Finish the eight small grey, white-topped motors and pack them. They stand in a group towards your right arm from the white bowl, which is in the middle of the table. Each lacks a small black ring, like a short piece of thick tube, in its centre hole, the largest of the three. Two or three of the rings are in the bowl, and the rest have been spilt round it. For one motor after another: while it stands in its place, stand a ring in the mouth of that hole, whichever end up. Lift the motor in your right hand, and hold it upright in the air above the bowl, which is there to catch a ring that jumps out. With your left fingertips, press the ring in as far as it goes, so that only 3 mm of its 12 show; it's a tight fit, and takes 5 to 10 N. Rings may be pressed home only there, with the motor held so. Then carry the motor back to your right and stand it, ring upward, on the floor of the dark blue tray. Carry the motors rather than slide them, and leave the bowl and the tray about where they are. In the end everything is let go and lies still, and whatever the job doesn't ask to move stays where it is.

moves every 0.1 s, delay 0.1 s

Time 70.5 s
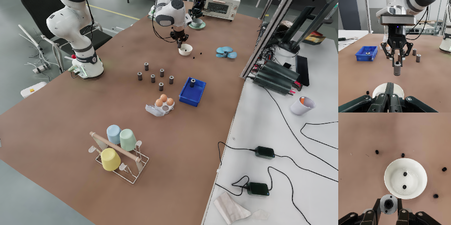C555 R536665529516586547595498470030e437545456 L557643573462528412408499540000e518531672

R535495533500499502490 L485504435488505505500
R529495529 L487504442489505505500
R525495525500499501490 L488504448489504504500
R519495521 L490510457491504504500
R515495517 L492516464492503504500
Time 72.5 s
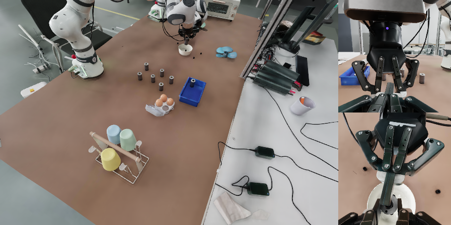C555 R550665542514586548596500472030e446556463 L549653541453505412412500547000e525552644

R500497501 L500498500
R499498498 L500498500
R499499498 L500498500
R499499498 L500498500
R499498498 L501498500
R499498499
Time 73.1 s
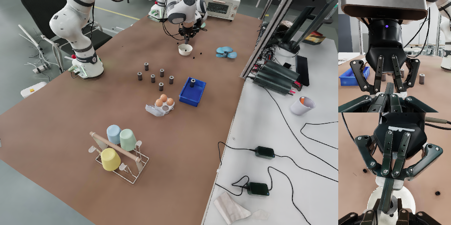C555 R550665542514586548596500472030e447556464 L549653541453504412412500547000e525552644

R499498499
R499498499
R499499499
R498499499
R499499499
R499499499
R499499499
R499499499
R499499499 L500502500
R499499499 L500505500
R499499499 L500507500
R499499499 L500510500
R499499499 L500512500
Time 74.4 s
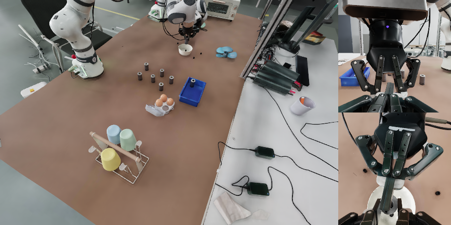C555 R550665542514587548596500472030e447556464 L549653541453503412411500547000e526553644

R499499499 L500512499
R499499499 L501513499e496511488
R499499499 L501512498e495512487
R499499499 L500515499
R499499499 L499517499
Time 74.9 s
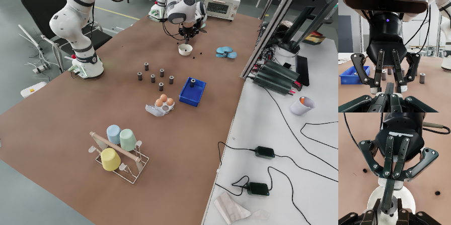C555 R550665542514587548596500472030e447556464 L549656542454502411411499546000e527555642

R499498500 L499521500
R500497501 L500525501503501498500
R500497501 L500528502503501498500
R500496501 L500530502503501498500e491519482
R501496502 L500532503503500498500e490520481
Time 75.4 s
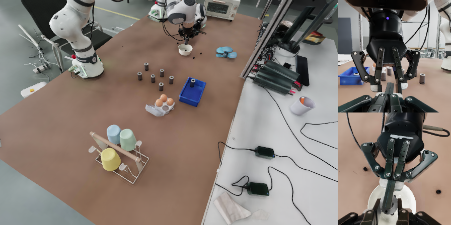C555 R550666542513587548596500472030e447556464 L549658541453500412412499547000e527558640

R501495502 L500535504504500497500
R501495503 L500538504506500496500
R502493503 L501540505506500496500
R503491504 L502540506507500496500
R504489505 L502541507507500496500e488522481
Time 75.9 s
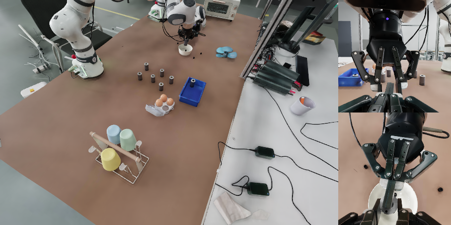C555 R549667541513588547596501472030e447556464 L548660540453496412412500547000e526561637

R504488505 L503543507507500496500e487523480
R505487505 L503545508508500496500
R505487505 L503545507509500495500
R505486506 L503544508509500496500
R506484506502500498490 L504542508510499496500
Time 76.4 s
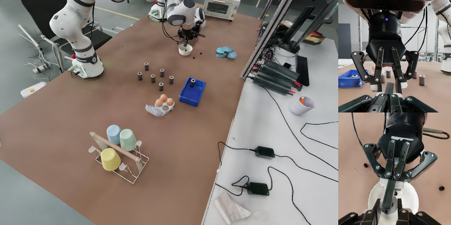C555 R549669540512588546596501473030e447557464 L548661540453494412412500548000e525564634

R506483507502500498490 L504541509510499496500e489515487
R506482507502500498490 L504540509510499495500e489515487
R506482507502500498490 L504540509510499496500
R506482507502500498490 L504540509510499496500
R506482507502500498490 L504540509510499496500
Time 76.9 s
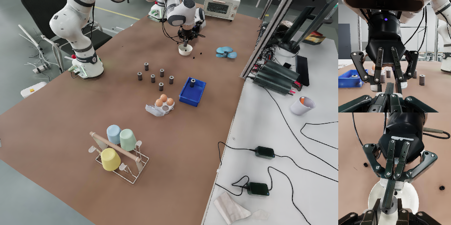C555 R549669540512588546596501473030e447557464 L548661540452495412412501548000e524565633

R506482507502500498490 L504540509510499496500
R506482507502500498490 L504540509510499496500
R504484507502500498490 L503541509510499496500
R503485507 L501543508511499496500
R501487506 L500545508511499496500
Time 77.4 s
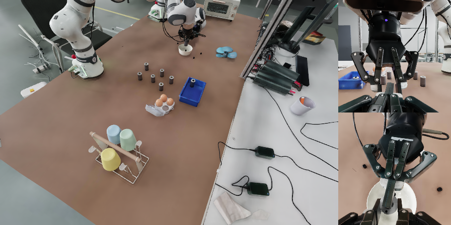C555 R550668541513588547596501472030e447557464 L549660540453493412412502547000e524565633

R501488506 L499546508512499496500
R501488506 L499546507512499496500
R501488506 L499537508512499496500
R501488506 L499527508512499496500
R500488505 L498517508512499496500
R499490505 L497509508512499497500
R497494505 L495503508512500497500e477483503
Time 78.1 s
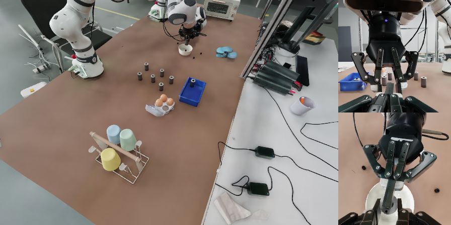C555 R551665541514587547596499472030e447556464 L550658541453493412412503547000e523563634

R496499504 L494499507512500498500e475480505
R495505503 L494493508513500498500
R494510501 L494486509513499498500
R495514487501501503490 L497484521514498497500
R496517474501502503490 L501480532515498497500
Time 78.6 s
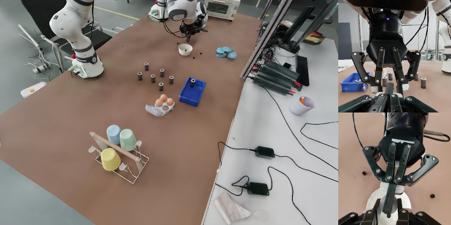C555 R552659543516586548596497473030e445554463 L551652541453499412412503547000e519557637

R497521453500502504490 L507484552517497496500
R498525435500502504490 L512487569519495496500
R497527419500501505490 L515490580519494495500
R495529411500501505490 L514490585519493496500
R493528408501501505490 L510489582518494497500
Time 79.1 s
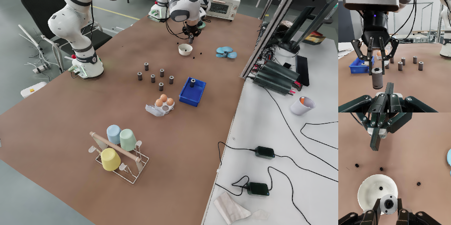C555 R557656527518586547595496470030e444553457 L558650560457520412411503545000e515544649

R492528410501502504490 L508489577517494497500
R491527412501501504490 L505489567514494498500
R491526414501501504490 L503490560512495499500
R491526416502501504490 L500491552511496499500
R494525416502501504490 L500492546510496500500
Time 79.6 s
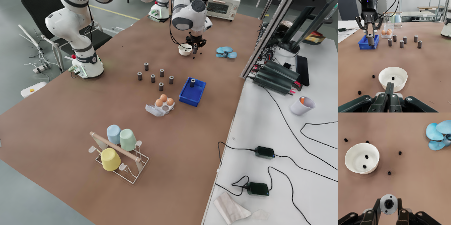C555 R561656490519587545594496467030e440552444 L566649588465542416408503539000e515531671

R497524417503501503490 L499491537508496500500
R499525417503501503490 L497490531506497501500
R501527420503502503490 L495491523504497502500
R503530424504501503490 L494492518503498502500
R505534432504501503490 L494494512502498502500
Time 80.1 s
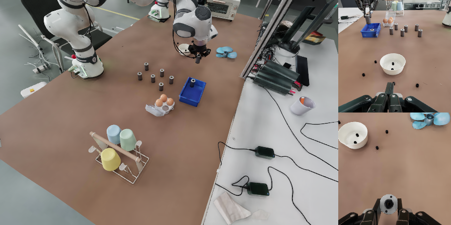C555 R563652461520588543593496464030e438552435 L568648599469550419407502537000e516527686

R506536437505501503490 L494495507501499503500
R506540444505500503490 L494496505501499503500
R505542448504500502490 L495497505501499503500
R504548456504500502490 L495497504
R502554463503500502490 L495497504
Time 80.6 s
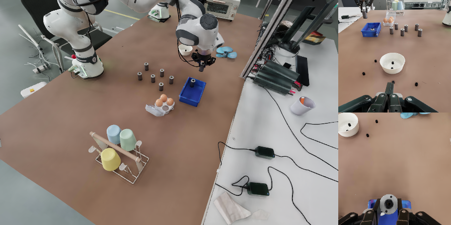C555 R566651439521587544592497462030e438557429 L568648600469550419407502537000e516526690

R499560476503499503490 L495497504
R497564486502498503490 L495497504
R495562492502498503490 L495497504
R494559493501498503490 L495496503
R494552493500498503490 L496496502
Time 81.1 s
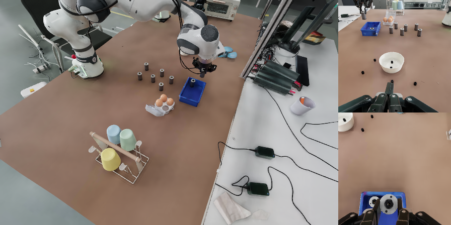C555 R567657433521586546592498461030e441562426 L567648601469550419407501536000e516526690

R495548493 L497496500
R495545493 L498497500
R495545493
R494545493
R494546493
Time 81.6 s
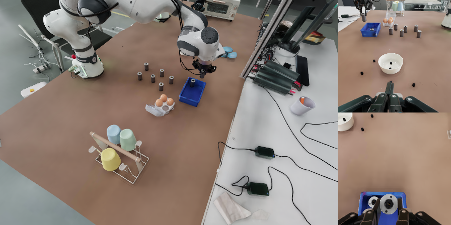C555 R567658434521586546592498461030e441563425 L567647601469550419407500536000e516526693

R493546493
R493546493
R493546493
R493546493
R493546493
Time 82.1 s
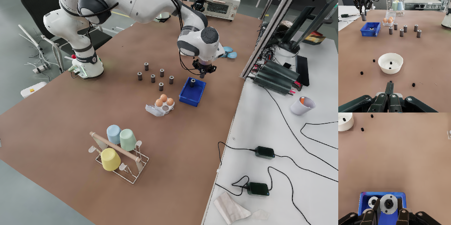C555 R567658433521586546592498461030e441564425 L566647601469550419407500536000e516526694

R495542494
R497532496
R500518499
R501507499
R500502499
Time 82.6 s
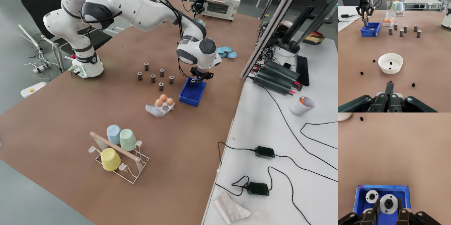C555 R566669432519587546593500462030e443568424 L566647601469550419407500536000e516526694

R499502499
R497503500
R497504500
R496504500
R496504500
R496504500
R496504500
R496504500
R496504500
R497504500
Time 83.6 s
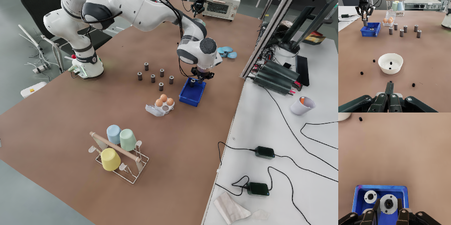C555 R567668432519587546593499462030e444568424 L566647601469550419407500536000e516526694

R497503501
R497502501
R498501501
R498501501
R498501501
R498507501
R498513501
R499521502
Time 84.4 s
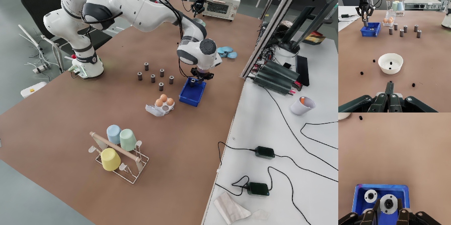C555 R566670432519587546593500462030e444569424 L566647601469550419407500536000e516526694

R501527503
R503530502
R503528502
R503522500
R504517499
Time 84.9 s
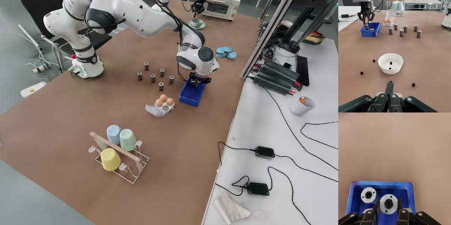C555 R565679433518587546593501463030e446573424 L566647601469550419407500536000e516526694

R504512498
R505510498
R505509499
R505509499
R505508499
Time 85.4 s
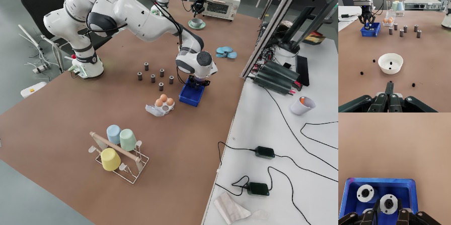C555 R565684432517587546593501463030e447576423 L566647601469550419407500536000e516526694

R504506498
R503503497
R503501497
R503501497
R503501497
R503501497
R503501497
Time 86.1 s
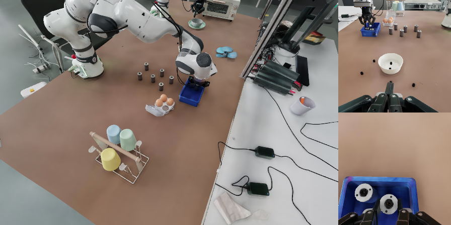C555 R565686432518587546593501463030e447577423 L566647601469550419407500536000e516526694

R502501498
R502501499
hold
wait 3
R501501500501500499514
R501501500501500499508
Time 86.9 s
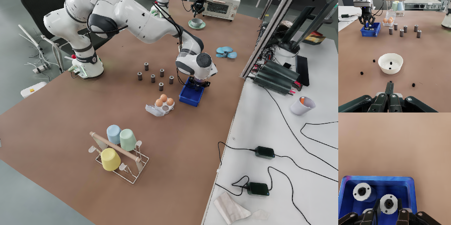C555 R566686432518587546593500463030e447577423 L566647601469550419407500536000e516526694

R501501500501500499508
hold
hold
R499499502
R498499502
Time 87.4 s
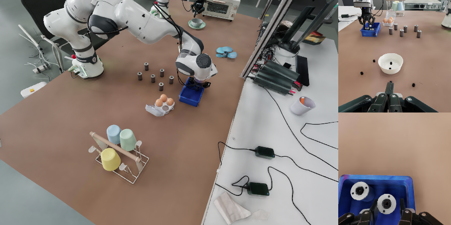C555 R566687431519587546593499463038e447577423 L566647601469550419407500536000e516526694

R498498502
R498498502
R498498502
R498498502
R498498502
R496489502
R494479501
R493464503
R492450504
R490445517
R487448530
R482463552500501504500
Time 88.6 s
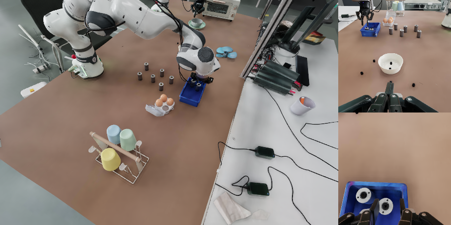C555 R568675432521586547593497463038e445573423 L566647601469550419407500536000e516526694

R478477568500502504500
R475490581500502504500
R473496588499503503500
R471499591499503503500
R470498590499503503500
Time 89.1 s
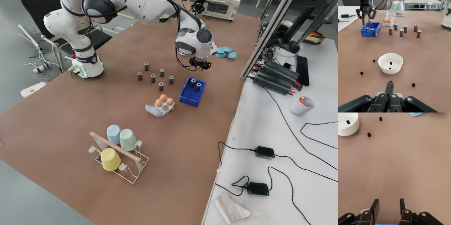C555 R566669459519586548594498465038e444563430 L566647601469550419407500536000e516526694

R470496587499503503500
R472495585499504502500
R473495583496505503500
R473496583494505504500
R474496580490505505500
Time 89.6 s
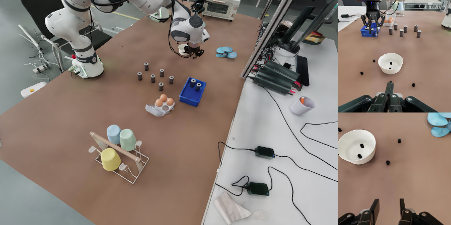C555 R558670499518586548594500465038e445558445 L566647601469550419407500536000e516526694

R476497574486505506500
R479497564484504505500
R484496558485504504500
R489501548486504504500
R492507540487504504500
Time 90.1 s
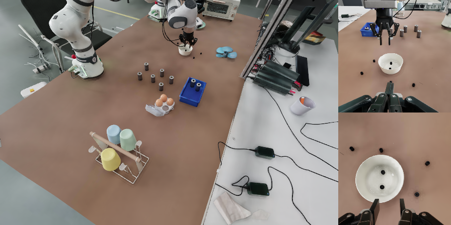C555 R551671528514592537593501463038e446556462 L566647601469550419407500536000e516526694

R496517525489504504500
R500526516490504503500
R503531506493503502500
R505533499495503502500
R507526496497503501500
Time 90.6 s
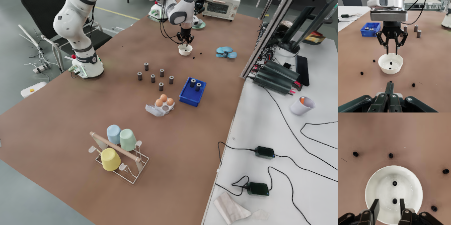C555 R547678539510596527592501462038e448559473 L566647601469550419407500536000e516526694

R508519495497503500500
R508510497497503499500
R507503498498502499500
R506500499498502499500
R505499499498502499500
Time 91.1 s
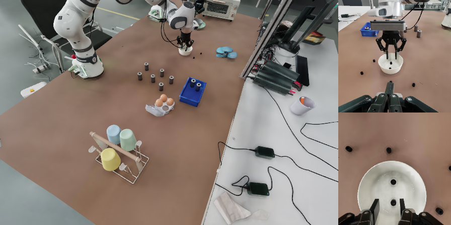C555 R548684538509596526592502461038e450563474 L567647601469550419407500536000e516526694

R504500499498502499500
R504500499497502499500
R504500499497502499500
R504500499498502499500
R504500498498502499500
R504500498498502499500
R504500498498502499500
R504500498498502499500
R504500498498502499500
R503501498498502499500
R502501499
hold
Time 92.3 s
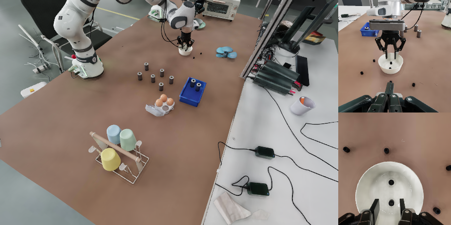C555 R548684538510596525592501461038e450563475 L567647601469550419407500536000e516526694

hold
hold
hold
hold
hold
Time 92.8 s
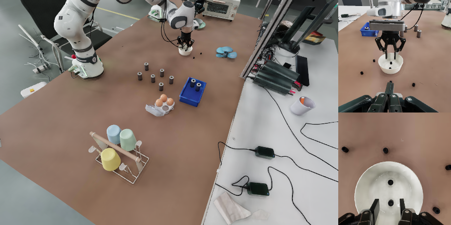C555 R549684538510596524592500460038e450563475 L567647601469550419407500536000e516526694

hold
R500505500500500500486
R500511499500500500486
R500516499500500500487
R500518500
R500517500
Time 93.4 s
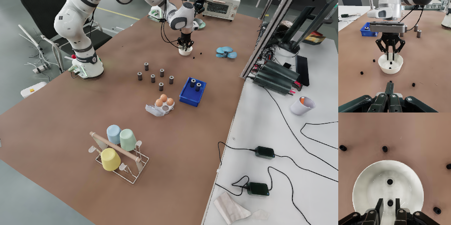C555 R549686538511597524592500460024e451564475 L567647601469550419407500536000e516526694

R500511501
R501508501
R501507501
R501508501
R501510501
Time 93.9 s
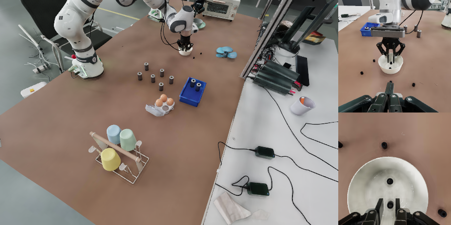C555 R548691538510597524592500460024e452566476 L567647601469550419407500536000e516526694

R501509501
R502506501
R502503501
R502501500
hold
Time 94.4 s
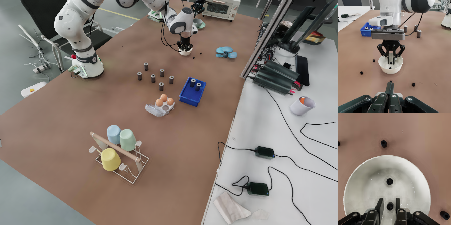C555 R548693538511597524592500460024e452568476 L567647601469550419407500536000e516526694

hold
hold
R500501500500500500476
R500501500500500500476
R500501500500500500477
R500501501500500500489
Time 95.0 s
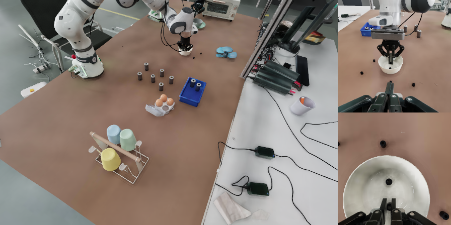C555 R549693538511597524592500460011e452568476 L567647601469550419407500536000e516526694

R500501501500500500489
R500501501500500500489
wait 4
R498490498
R496478496
R496462496
R494447495
R488441489
R480441483
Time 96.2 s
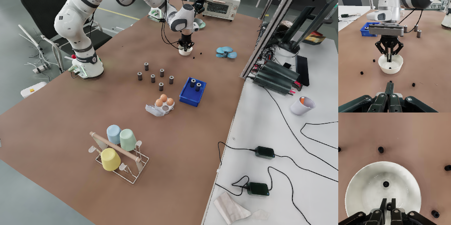C555 R551686538513596524591498460011e451565475 L567647601469550419407500536000e516526694

R469453469500500503490
R459465457501500504490
R446478442501500504490
R437485432502499504490
R432489427502499503490
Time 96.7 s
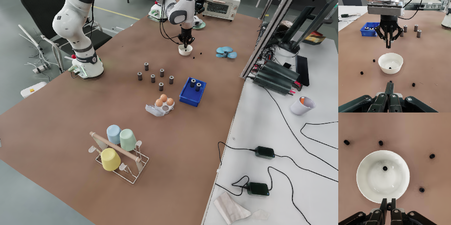C555 R547674526513597522591498458011e444553469 L567647601469550419407500536000e516526694

R429489425502498502490
R428489425
R428488426
R431488429
R434489432
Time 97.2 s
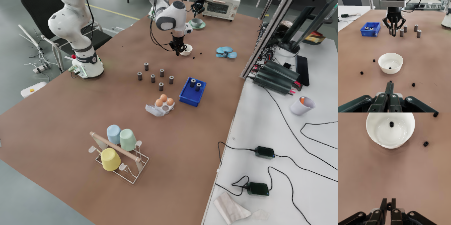C555 R529673498510597524591500459011e432541458 L567647601469550419407500536000e516526694

R438490438
R442490443
R447492450
R452494455
R457499463
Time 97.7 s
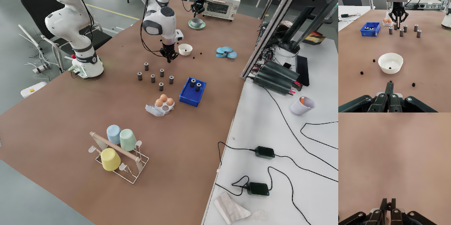C555 R514673475510597524591501460011e420533453 L567647601469550419407500536000e516526694

R462503469
R470508480
R476512489
R482511496
R486510499
